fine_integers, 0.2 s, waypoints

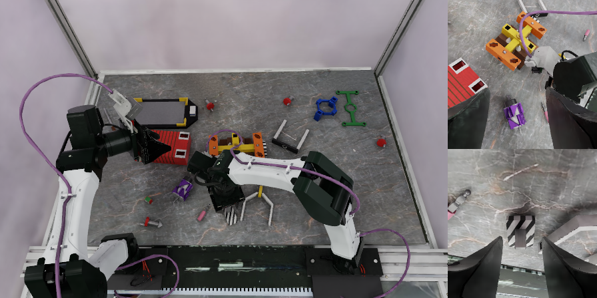R 159 22 36, 11 4 -99, 35 -94 0, 42. L 263 198 256, 52 -79 -32, -75 -61 28, 59. Camera -172 6 956, 50 3 -86, 1 -100 -3
15870,2217,3592,-30685,-5573,-1759,4188,26290,19799,25605,19812,-7111,12125,5896

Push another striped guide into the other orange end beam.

16353,2442,2956,-30724,-5602,-1644,4160,26274,19781,25619,19804,-7114,12123,5954
